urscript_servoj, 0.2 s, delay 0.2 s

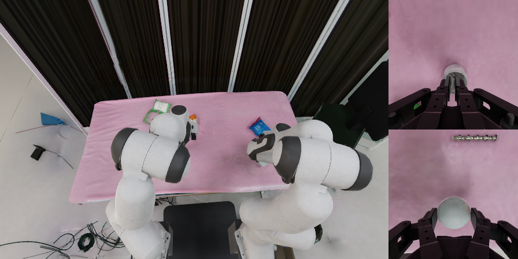R joints -27 2 10 -160 -1 162 -60, 362 -358 72, 0 0 -100, -1 -100 0, 51. L joints -48 18 27 -137 -19 152 44, 474 90 76, 0 -1 -100, -100 6 0, 7. Camera -115 37 1153, 54 -1 -84, -3 -100 -1
servoj([-0.4667, 0.0396, 0.1713, -2.7959, -0.0151, 2.8337, -1.0535]) # right
rq_move(102) # right
servoj([-0.8317, 0.3172, 0.4764, -2.3901, -0.3371, 2.6504, 0.7642]) # left
rq_move(234) # left

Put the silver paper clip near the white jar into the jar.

rq_move(222) # right
servoj([-0.8277, 0.3038, 0.4735, -2.4170, -0.3190, 2.6677, 0.7671]) # left
rq_move(255) # left
